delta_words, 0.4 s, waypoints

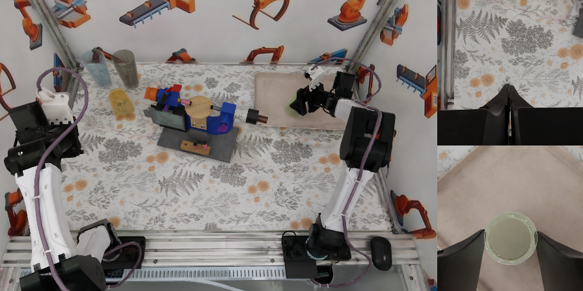R 316 886 696, -56 49 67, 76 -1 65, 61. L -372 720 407, -7 71 70, 100 0 10, 0. Camera 954, 2 87 49, 100 -2 0

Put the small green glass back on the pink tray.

R down 5 near 1 tipnear 1 close 36 L right 0 tipaway 0
